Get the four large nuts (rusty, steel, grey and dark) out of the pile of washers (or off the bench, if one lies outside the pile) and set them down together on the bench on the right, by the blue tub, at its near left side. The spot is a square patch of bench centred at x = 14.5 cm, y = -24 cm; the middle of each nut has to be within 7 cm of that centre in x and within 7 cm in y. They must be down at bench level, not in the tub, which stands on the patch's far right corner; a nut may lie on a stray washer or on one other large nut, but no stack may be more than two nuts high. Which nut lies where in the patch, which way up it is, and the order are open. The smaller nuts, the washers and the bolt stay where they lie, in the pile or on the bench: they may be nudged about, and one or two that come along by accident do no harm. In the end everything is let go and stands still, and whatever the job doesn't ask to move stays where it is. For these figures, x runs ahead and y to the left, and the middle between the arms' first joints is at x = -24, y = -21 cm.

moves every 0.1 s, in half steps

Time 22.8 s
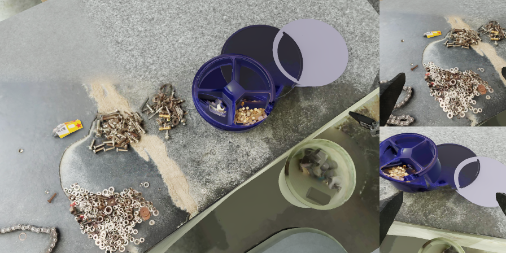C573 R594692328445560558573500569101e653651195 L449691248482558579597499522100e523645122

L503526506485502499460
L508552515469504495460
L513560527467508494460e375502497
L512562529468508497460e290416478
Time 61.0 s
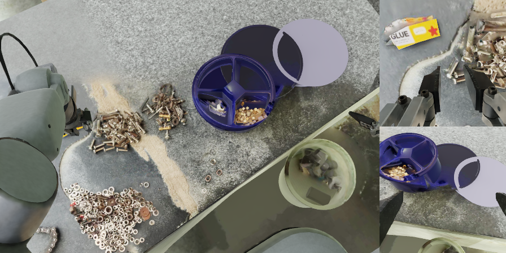C573 R594692328445560558573500569101e653651195 L432739320501600501597499525025e450597258

L484510492
L489506492
L495504493
L498504495
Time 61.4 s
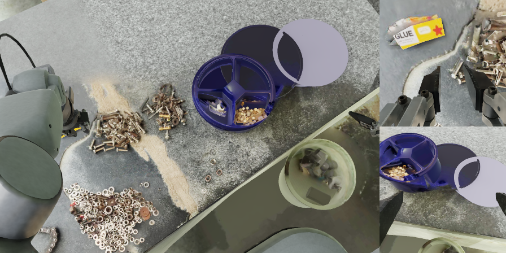C573 R594692328445560558573500569101e653651195 L430739320500600501597500525025e451598258

L498504495
L498504495
L498504495
L499504497
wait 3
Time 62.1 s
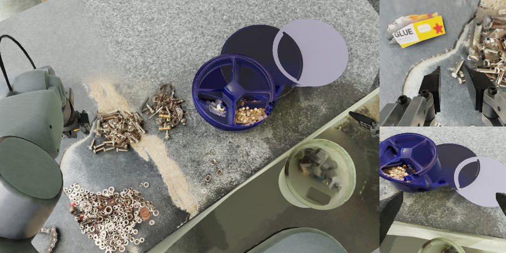C573 R594692328445560558573500569101e653651195 L430740319500600500597500525025e452598259

hold
L510498503497506514500
L520498506494510529500
L545500513495512531500
L548502512495510531500
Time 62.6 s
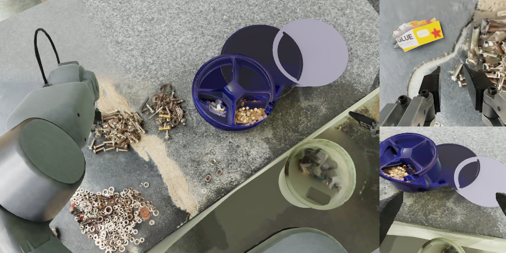C573 R594692328445560558573500569101e653651195 L434740321480598498596520519025e457596264

L534502504496506516500
L529506506498506512500e506514505
L517506507497504519500e501524503
L539514507497504514500
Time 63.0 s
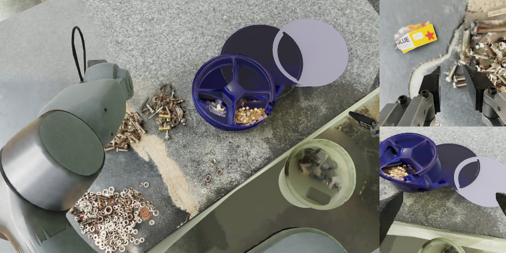C573 R594692328445560558573500569101e653651195 L438741322466594496593534515025e461598267

L535512507497504510500
L518512505498506512500e505530503
L509512505498506517500e500538500
L513516500497502514500
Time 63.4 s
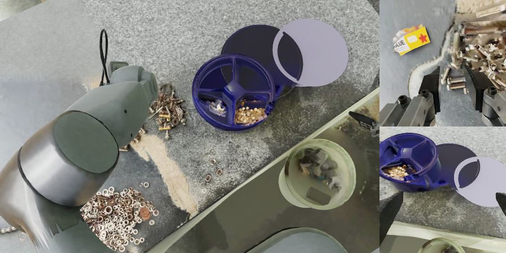C573 R594692328445560558573500569101e653651195 L440743323456590496589544510025e464604269

L512514502498504512500
L504510505496506520500
L497510501496508529500e523556508
L504510500497506519500e507546499
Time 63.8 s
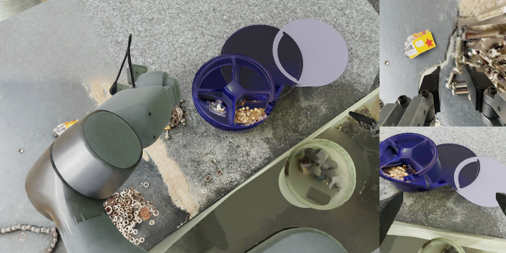C573 R594692328445560558573500569101e653651195 L440744324441581496581559505025e468610271

L512514495
hold
hold
hold
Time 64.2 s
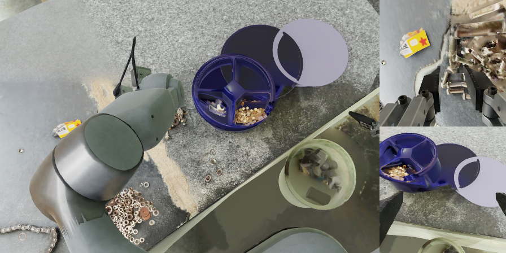C573 R594692328445560558573500569101e653651195 L441745324441581496581559505025e468613271

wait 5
L494506499
L490514497
L493512496
L492510498e486518488
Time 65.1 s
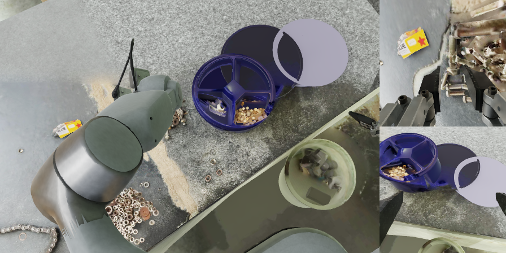C573 R594692328445560558573500569101e653651195 L439747324441581496581559505025e468615270

L491510500e484520487
L496510498
L498506499
L498506499
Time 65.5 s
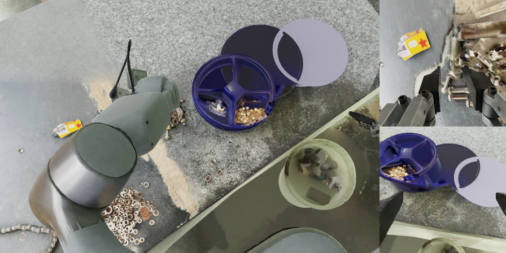C573 R594692328445560558573500569101e653651195 L438748323441581496581559505025e466617269

L495506497
L491504500
L489502499
L489500499e487506491
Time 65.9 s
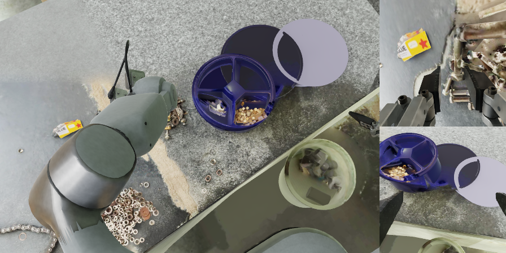C573 R594692328445560558573500569101e653651195 L437748323441581496581559505025e466618268

L492500498e489506492
hold
hold
hold
L509494500
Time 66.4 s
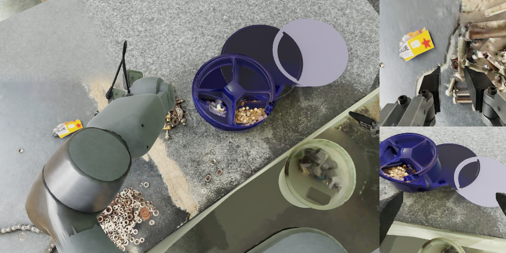C573 R594692328445560558573500569101e653651195 L436748323441581496581559505025e465618267

L515486501
L519478503
L517472507
L513478505505486494500
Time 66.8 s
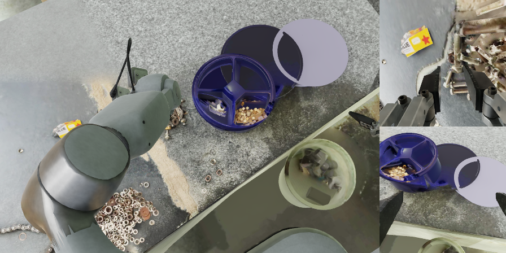C573 R594692328445560558573500569101e653651195 L440745323442581495581558506025e464616267

L510484503511472488500
L499486506514466487500e471506478
L496486507514466487500e468512474
L500494504515464485500
